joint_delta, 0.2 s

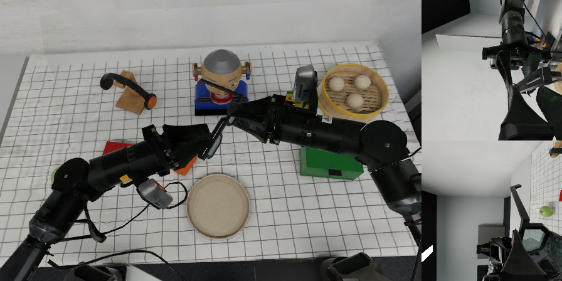R joints 18 69 -71 75 52 9, 259 -40 435, 36 92 -14, 4 -16 -99, 31. L joints -24 65 -55 75 -53 13, 216 19 436, 26 -95 16, 1 -16 -99, 26. Camera 4 3 857, 44 1 -90, -3 -100 -3

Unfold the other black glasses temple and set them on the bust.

R500500500500500500489 L497498501494501506500
